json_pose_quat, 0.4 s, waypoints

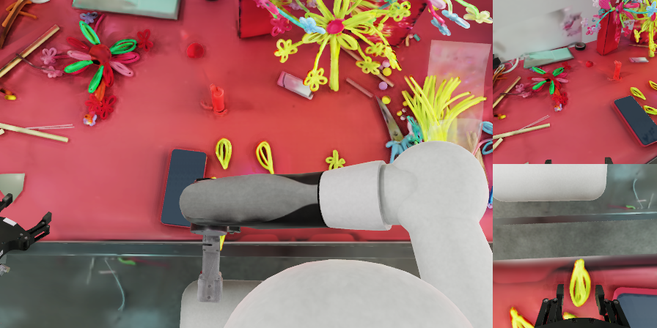R 273 126 23, 1 0 -100, 1 100 0, 41. L 257 449 200, 75 -28 -60, -36 -93 -2, 69. Camera 115 63 1138, 26 2 -97, 6 -100 0
{"right": {"position": [0.273, 0.126, 0.023], "rotation": [0.005, 0.003, 1.000, -0.001], "gripper": 0.041}, "left": {"position": [0.257, 0.449, 0.200], "rotation": [0.074, 0.877, -0.167, 0.444], "gripper": 0.069}}

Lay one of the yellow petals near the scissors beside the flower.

{"right": {"position": [0.271, 0.127, 0.011], "rotation": [0.000, 0.004, 1.000, 0.003], "gripper": 0.009}}
